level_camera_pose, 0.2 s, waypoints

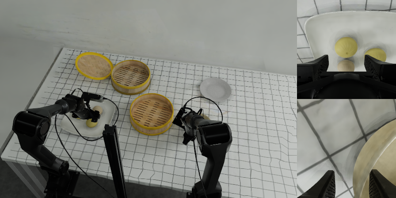R 213 1106 696, 19 94 28, 52 -34 79, 30. L -280 1062 763, 8 94 33, -97 0 25, 69. Camera 1137, 0 77 64, 100 0 0
R553777424519594528552466579030 L430765441508594533403500525069

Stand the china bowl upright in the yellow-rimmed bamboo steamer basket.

R553777424519594528553466578028 L430765441508594533403500526070
